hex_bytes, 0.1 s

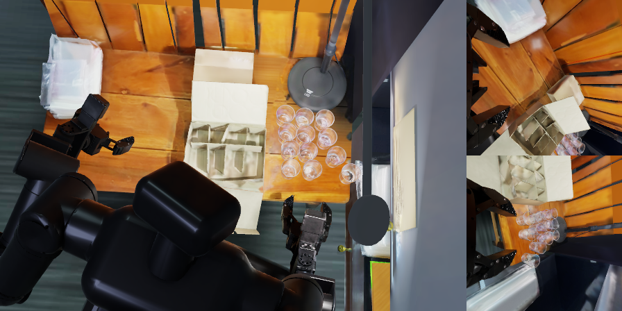R 191 1485 207, 15 64 75, 98 2 -21, 48. L -299 1460 407, 36 82 44, 78 0 -63, 82. Camera 1620, 0 98 22, 100 0 0

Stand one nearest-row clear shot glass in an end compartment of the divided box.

8417AE86B82E7FB7DFC6B800800800800800800000
